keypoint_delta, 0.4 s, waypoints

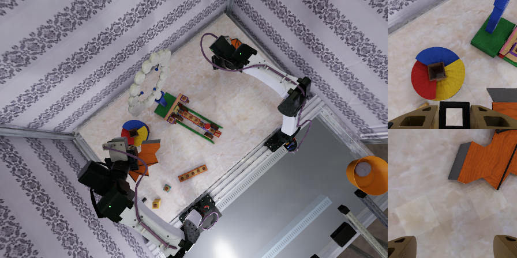R 133 797 428, -5 87 49, 98 -6 20, 57. L -259 659 -3, -8 75 65, 100 3 8, 23. Camera 950, -1 99 11, 100 1 0

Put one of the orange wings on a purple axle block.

R502528548510483537522485511 L551480510515499494561501506
